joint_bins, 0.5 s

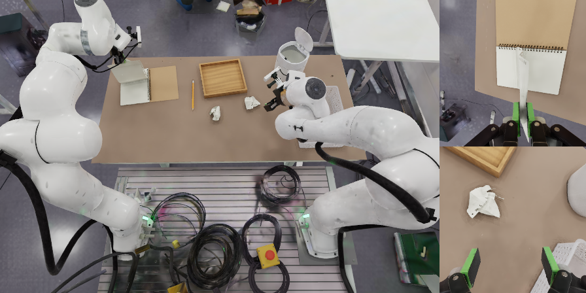R joints 20 -18 3 -157 1 170 -17, 471 -216 109, 48 19 -86, 60 -78 16, 82. L joints -21 -2 22 -112 3 124 77, 607 430 218, 21 5 -98, -95 -21 -22, 9. Camera -213 16 1086, 43 1 -90, 0 -100 -1

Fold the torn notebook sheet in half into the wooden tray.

128 128 128 128 128 128 128 253 127 126 125 135 131 124 123 0
